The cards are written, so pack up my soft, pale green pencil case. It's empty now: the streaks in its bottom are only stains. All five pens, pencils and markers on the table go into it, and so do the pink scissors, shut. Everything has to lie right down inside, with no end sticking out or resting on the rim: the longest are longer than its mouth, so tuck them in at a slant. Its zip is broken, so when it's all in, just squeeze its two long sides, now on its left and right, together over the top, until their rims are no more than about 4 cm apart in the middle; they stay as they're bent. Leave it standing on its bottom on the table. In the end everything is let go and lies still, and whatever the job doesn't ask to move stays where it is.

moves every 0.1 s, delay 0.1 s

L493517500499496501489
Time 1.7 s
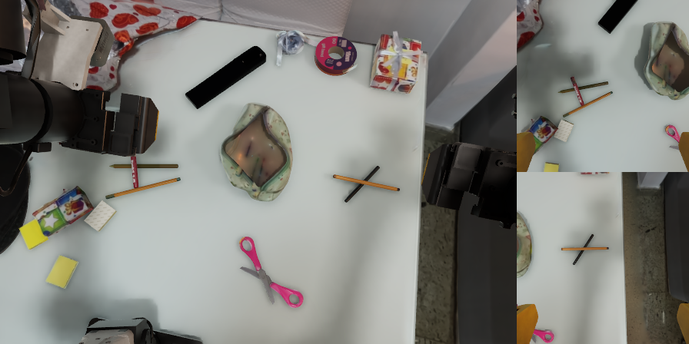C569 R561598290510585551598500480094 L449602312508588547598500482094

L485534501499491501490
L479556500496487501478
L476565499496485501483
L476575500493485501475
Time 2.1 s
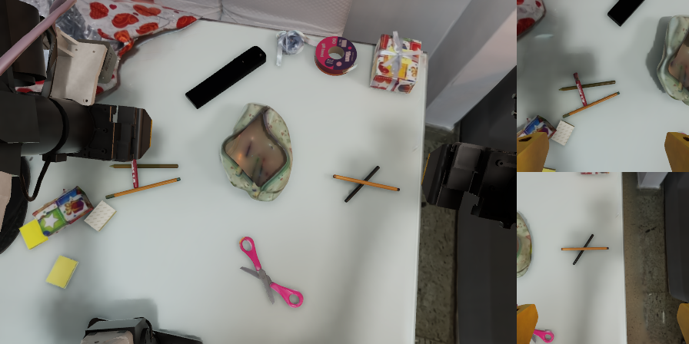C569 R561598290510585551598500480094 L446615314505589545599500490072

L476581500490484501483
L477580499491484501474
L477580498491483501482
L479573496492485501488
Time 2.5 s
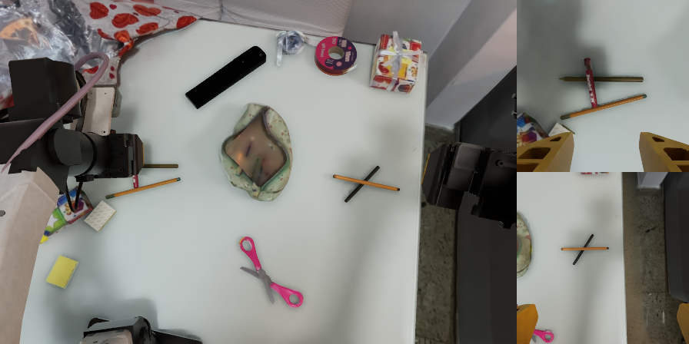C569 R561598290510585551598500480094 L438642315498592539600501504038

L482567495493487501495
L489547498497491500500
L495530499499495499500
L498513501
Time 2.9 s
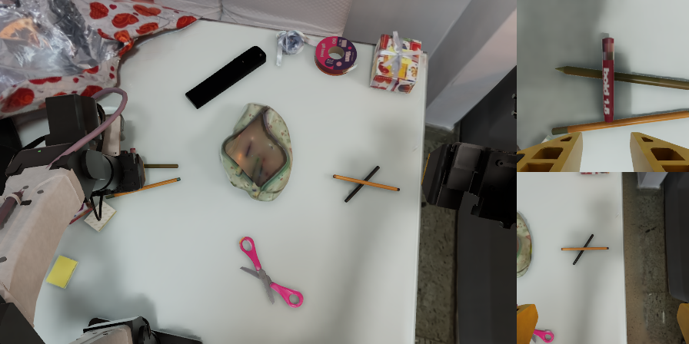C569 R561598290510585551598500480094 L434662315493594533599502515030

L498507500
L498505498
L499504498
L499504498
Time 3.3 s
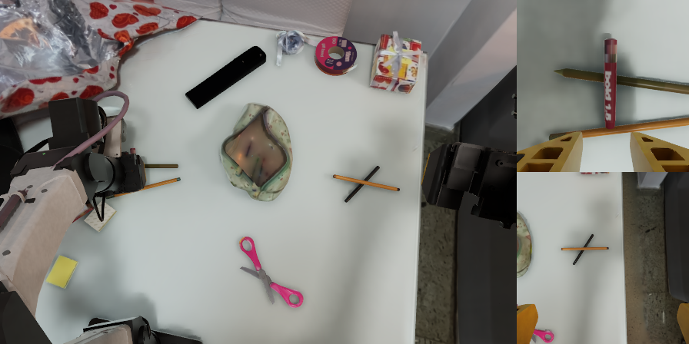C569 R561598290510585551598500480094 L434664315493594534599502516030

L499503499
L499503499
L500502499
hold
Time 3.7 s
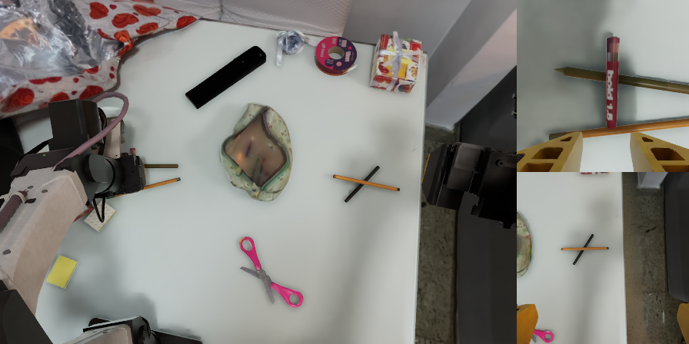C569 R561598290510585551598500480094 L433665315493594534599502517030

hold
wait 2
L503506505500503501500
L506512509500506501500
L510517510499507499500
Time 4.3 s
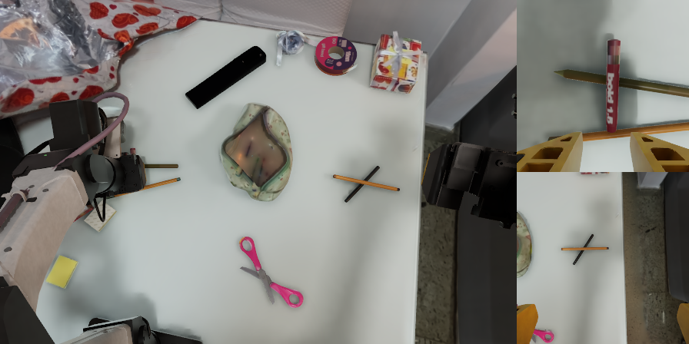C569 R561598290510585551598500480094 L433666316493594535599501517030

L512518509499507498500
L511512507499507498500
L511511503499506498500
L509510502500505498500
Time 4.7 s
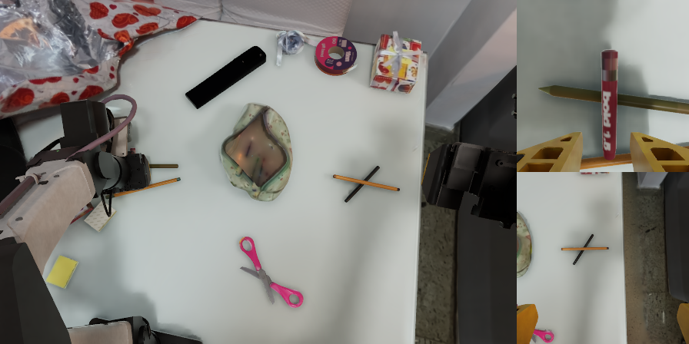C569 R561598290510585551598500480094 L434671319494594534599501515030

L508510501500505499500
L508508499500505499500
L505505499500503500500
L502503500500502500500
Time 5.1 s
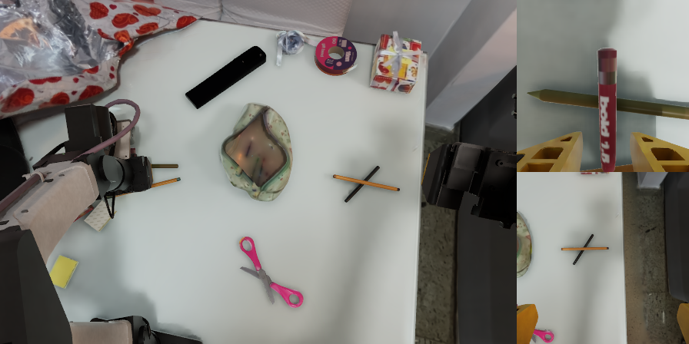C569 R561598290510585551598500480094 L434674319495594534599501514030

L500503500499500501500
L497504499499499501500
L497503499
hold
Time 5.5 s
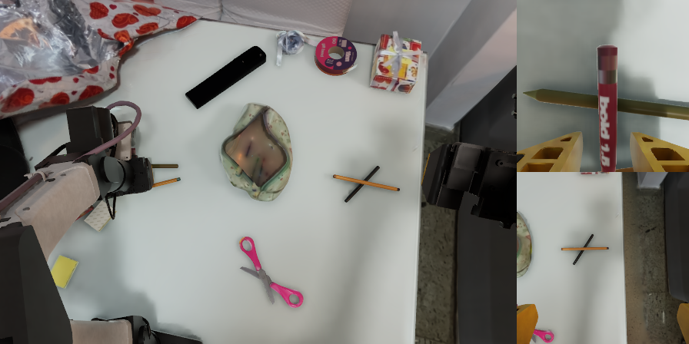C569 R561598290510585551598500480094 L434675319495594534599501514030

hold
hold
hold
L499500500500500501471
L499500500500500501471
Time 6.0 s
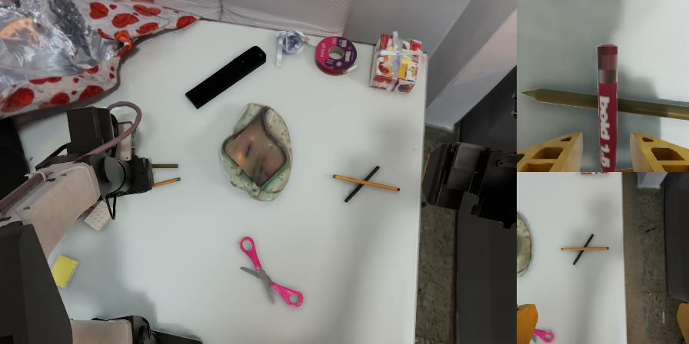C569 R561598290510585551598500480094 L434675318495594534599501514020

L499500500500500501491
L500500500500500501493
L500500500500500501493
L500500500500500500493
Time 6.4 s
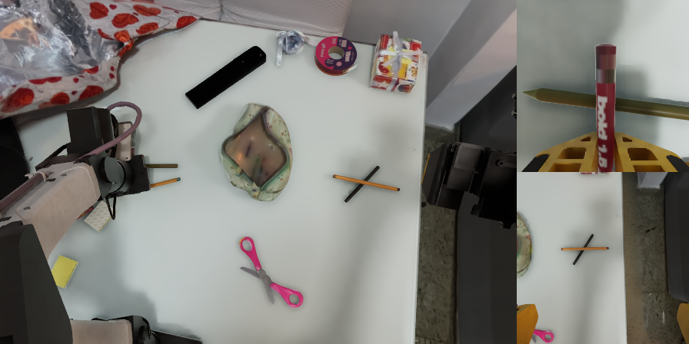C569 R561598290510585551598500480094 L434675318494594534599501514008

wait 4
L500488505502500500493
L499476510505500501493
L505456510504502501493
L511437512504504501493
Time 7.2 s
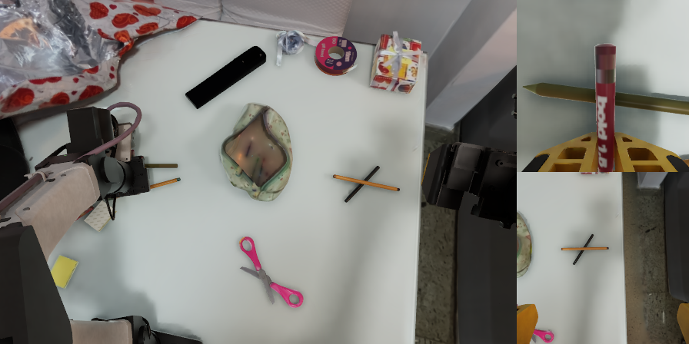C569 R561598290510585551598500480094 L434675317494595531599502514008

L522421515505506501493
L532417514503508501493
L548437510500507500493
L560458509498506500493
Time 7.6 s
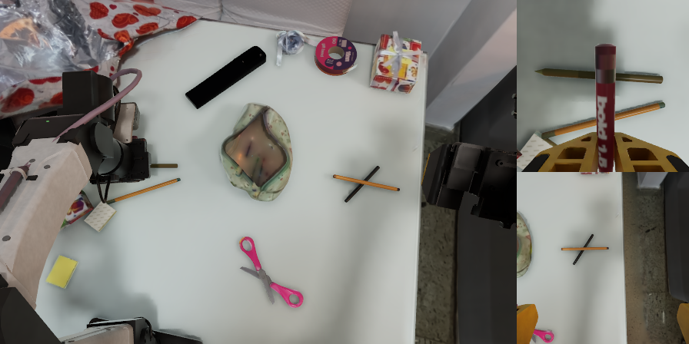C569 R561598290510585551598500480094 L444653317497597525600502505008

L570476504497504500493
L573486503496502500493
L574489502497500499493
L574488503498499499493
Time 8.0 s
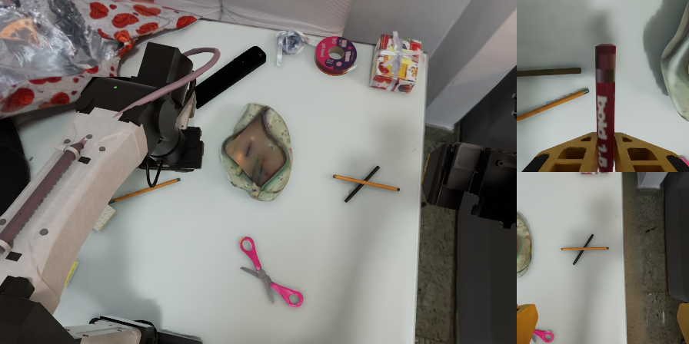C569 R561598290510585551598500480094 L466649317498598519600503495008

L569488502498498499493
L565489502498498499493
L546494503498497499493
L530498504499496500493
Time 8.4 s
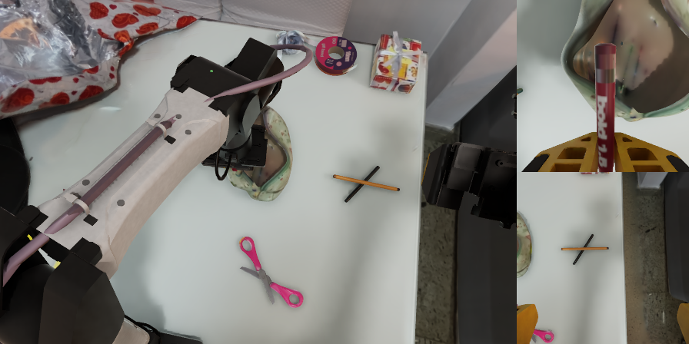C569 R561598290510585551598500480094 L489648316499599514600503491008

L514497504500495500493
L508495503501497500493
L505492503
L505491503
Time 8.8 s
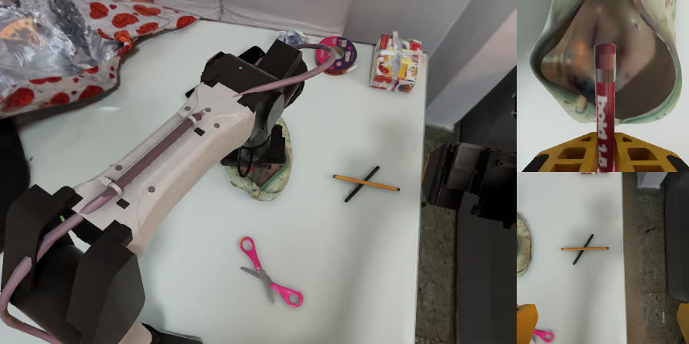C569 R561598290510585551598500480094 L493650317498599512600503495008

L505492503
L505492503
L503494502
L502497501
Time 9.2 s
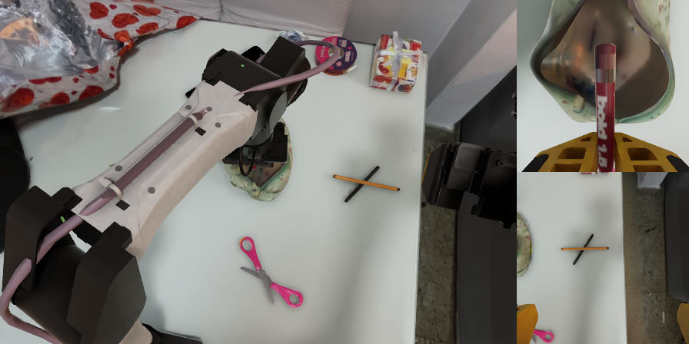C569 R561598290510585551598500480094 L494648317498599513600503495008

hold
hold
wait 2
L497510506494499500493
L495520511489498500493
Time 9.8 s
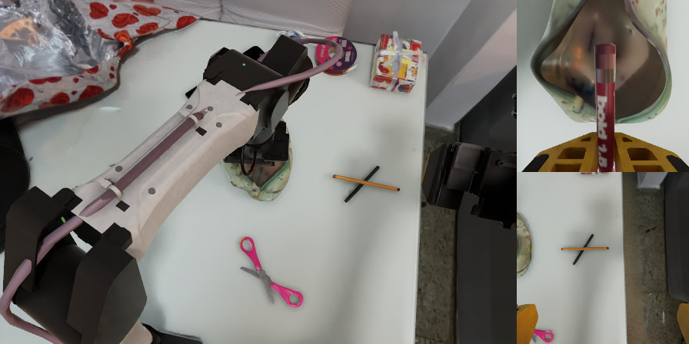C569 R561598290510585551598500480094 L494648317497599512600504495008

L497530513486498500493
L499532512485499498493
L499532508491500498493
L497530506497501499493
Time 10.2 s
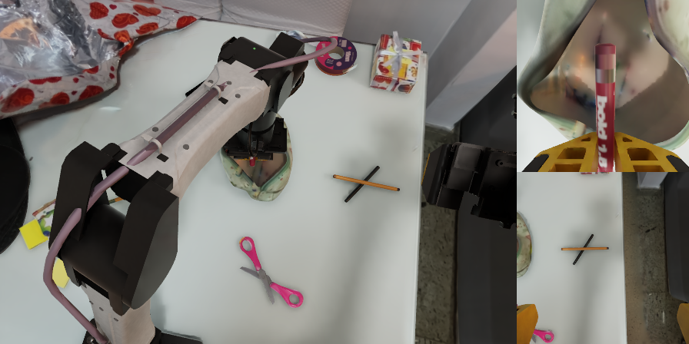C569 R561598290510585551598500480094 L493657321493600500600507497008

L496522503
L498518497501501499493
L503515496503501498493
L502516496505501498493
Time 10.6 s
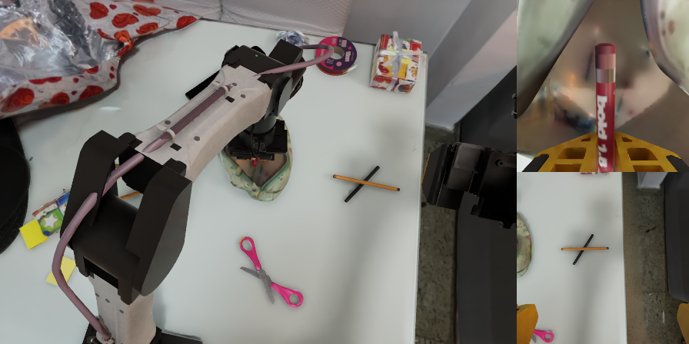C569 R561598290510585551598500480094 L494663324495600502600505497008

L500514496506500499493
L498508495505500500493
L497503496506500500493
L498500498508500499493
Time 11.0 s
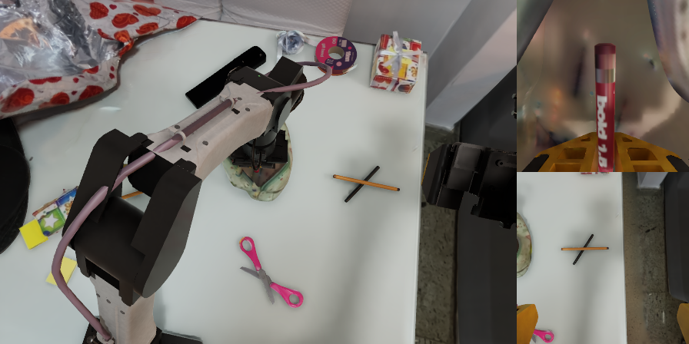C569 R561598290510585551598500480094 L495670324495600506600505496008

L497500498508499499493
L497498497506499499493
L499497496502500499493
L501497496500500498493
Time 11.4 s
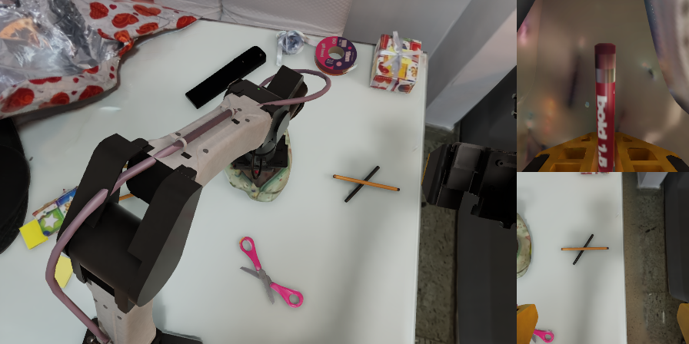C569 R561598290510585551598500480094 L495672324495599512600505497008

L503498496499500497493
L503497497499500497514
L503497497499500497509
L503497497499500497506
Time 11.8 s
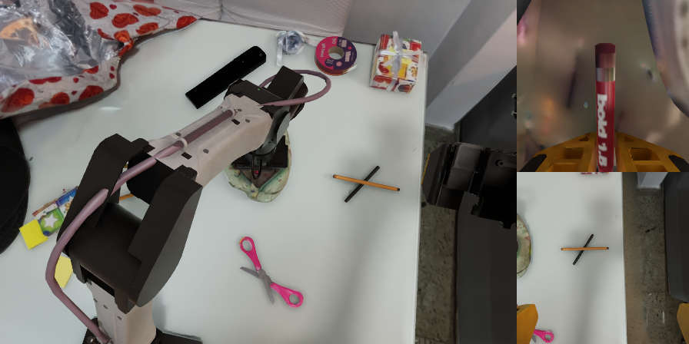C569 R561598290510585551598500480094 L495672324495599512600505497014

L503497497
L503497497
L502497497
L501497498
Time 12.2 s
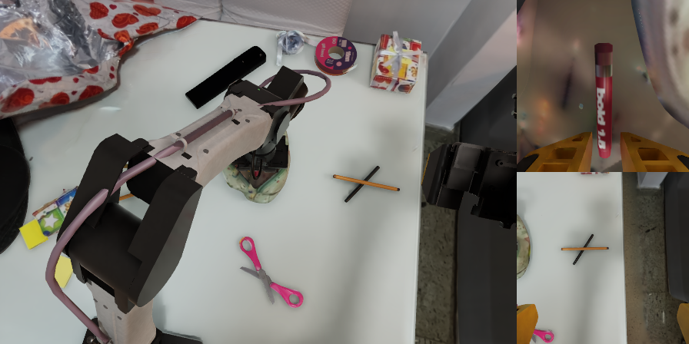C569 R561598290510585551598500480094 L496672324496599511600505497017

L500497498
L500497499
L499497499
L499498499
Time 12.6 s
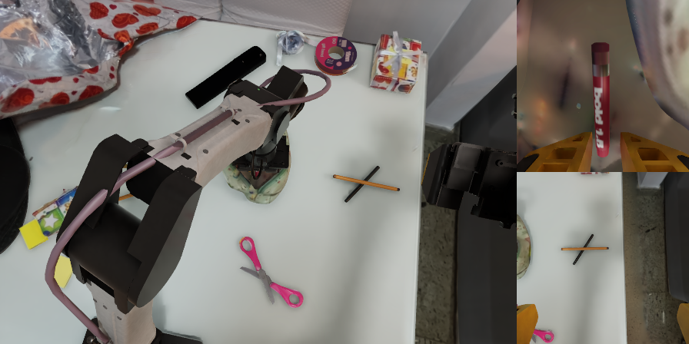C569 R561598290510585551598500480094 L496672323497599511600503497017

hold
L498501499
L498502499
L498502499
L498502499
hold
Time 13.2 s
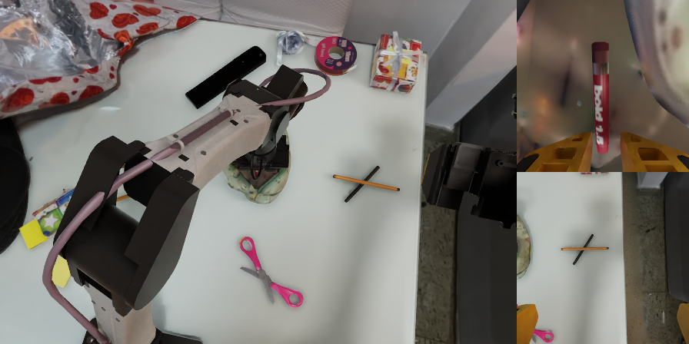C569 R561598290510585551598500480094 L496672323498599511600503497017

hold
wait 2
L497496503505500501500
L494492506510500502500
L495488511513500501500
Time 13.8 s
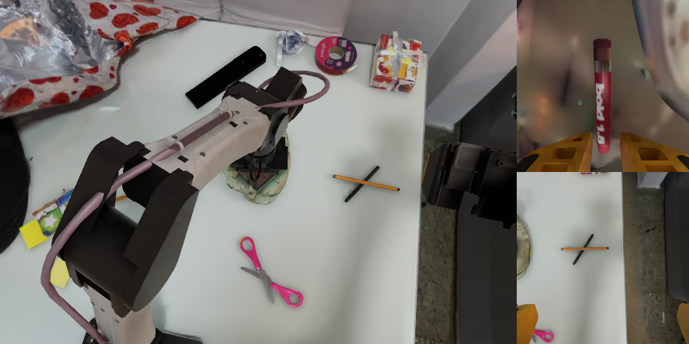C569 R561598290510585551598500480094 L496672323498599512600503497017

L495486514515500502500
L497473513509500501500
L497459510502501500500
L497440510499501499500
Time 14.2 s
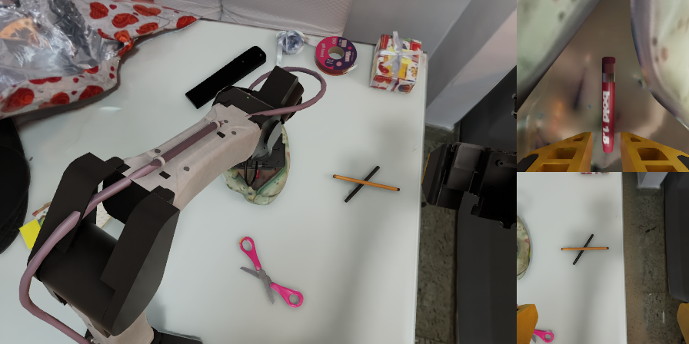C569 R561598290510585551598500480094 L494667324498598520600503497017

L499424514501501497500
L482444513503513496500
L468470510505526496500
L451492504503536498507
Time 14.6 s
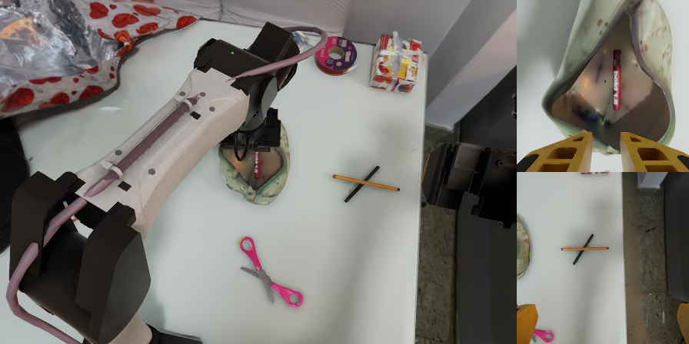C569 R561598290510585551598500480094 L490648325499598518600502494017

L446502500502543500507
L447504497501547499509
L448502495501550499505
L452511496501551497505
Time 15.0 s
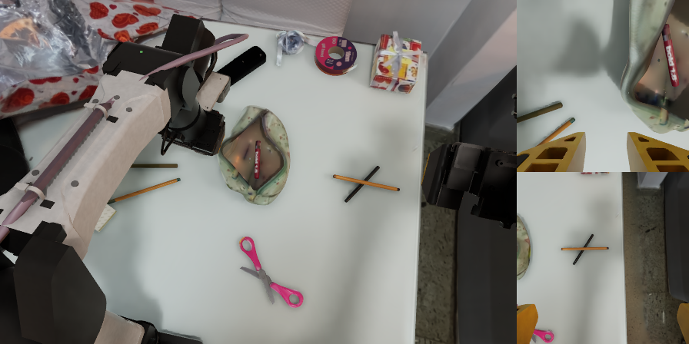C569 R561598290510585551598500480094 L469647325506598517592501462027

L456520496499551496500
L461527498501552496500
L465531502503552496500
L466534506504552496500
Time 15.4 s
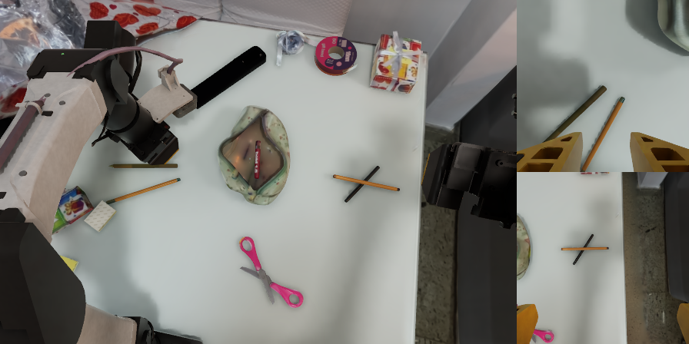C569 R561598290510585551598500480094 L451652324516598512564498423030

L465531511506551496500
L467530507505548495500
L470527506505545495500
L481520507505537495500
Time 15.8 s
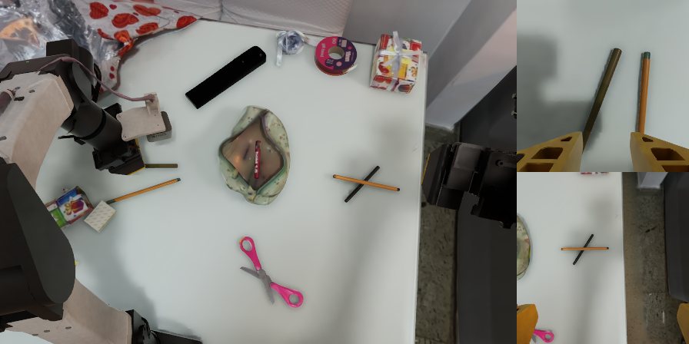C569 R561598290510585551598500480094 L440661324523597504531497405030

L490516508504530496500
L497510508503520496500
L500506508502512497500
L500504507502506497500
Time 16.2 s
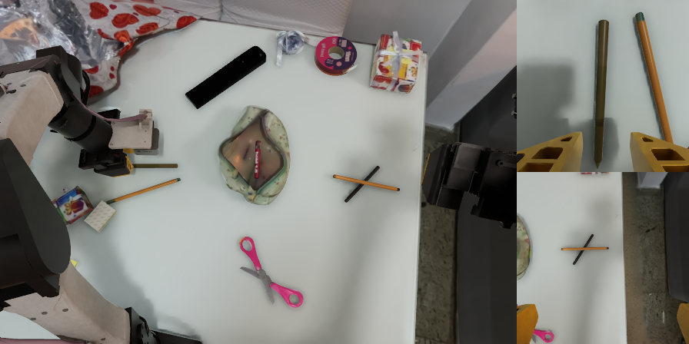C569 R561598290510585551598500480094 L436665324525597500505499400030

L500504507501503497500
L500504506500502497500
L500504507500502497500
L500503505
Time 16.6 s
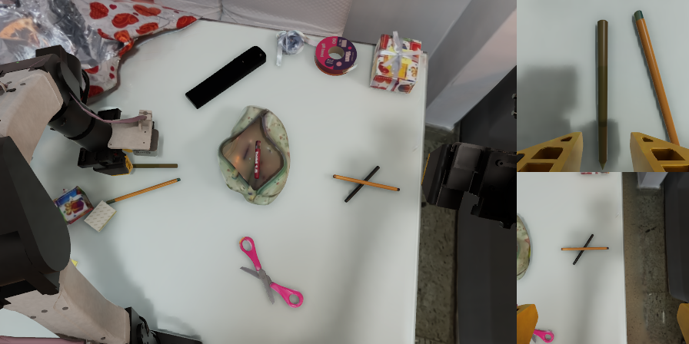C569 R561598290510585551598500480094 L436665325526596500501500400030

L501502503
hold
hold
hold
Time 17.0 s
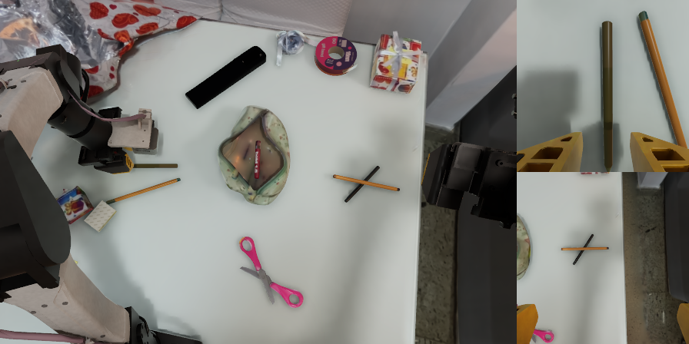C569 R561598290510585551598500480094 L436666326528596500500500400030

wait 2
L504510498
L509517496
L512523492498500500500
L514524488495500499500
L512517491496500499500
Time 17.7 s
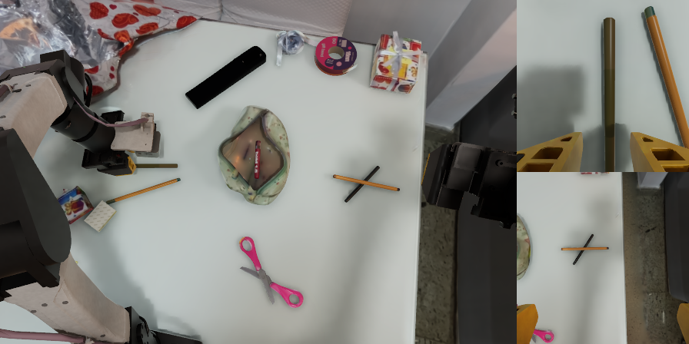C569 R561598290510585551598500480094 L437670326528596501500501400030

L510516493497500500500
L507515494
L507516494
L507515493
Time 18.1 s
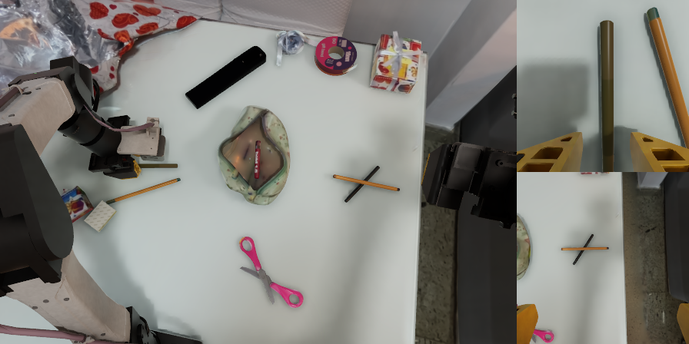C569 R561598290510585551598500480094 L438674325528596500500500400030

L504511495
L502507496499500500500
L499505498
L499504499
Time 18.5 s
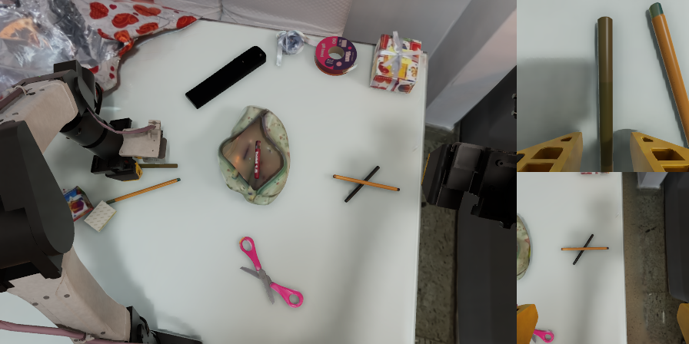C569 R561598290510585551598500480094 L438675325529596499500499400030

L500504499
L501503499
L501502499
L501502499
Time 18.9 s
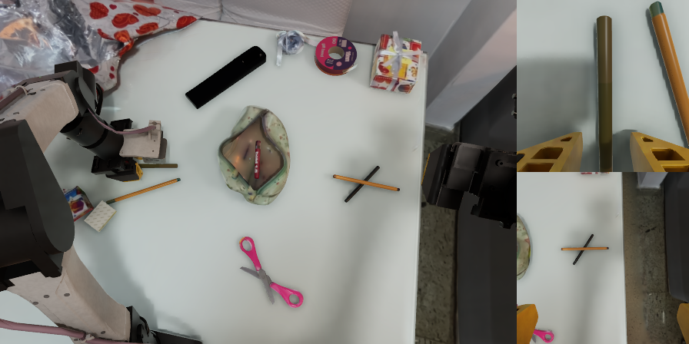C569 R561598290510585551598500480094 L438675325529596499500499400030

L501502499
L501502499
L501502498
L501502497
L500502497
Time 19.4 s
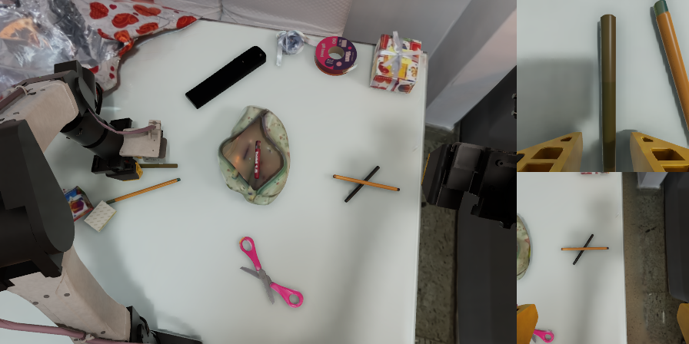C569 R561598290510585551598500480094 L438676326528596499500499400030

L500501498
hold
hold
L500500499500500500470
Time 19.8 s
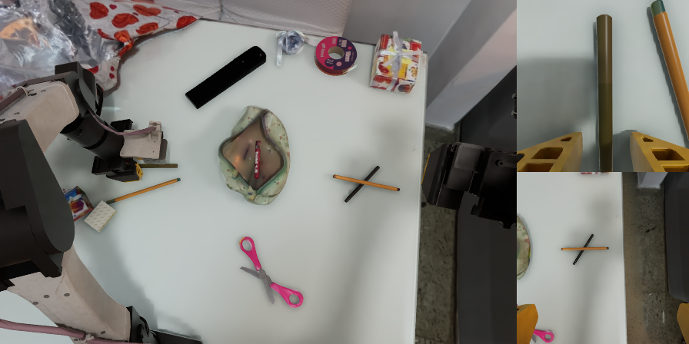C569 R561598290510585551598500480094 L438676325529596499500499400030

L500500499500500500470
L500500499500500500491
L500500499500500500494
L500500499500500500494
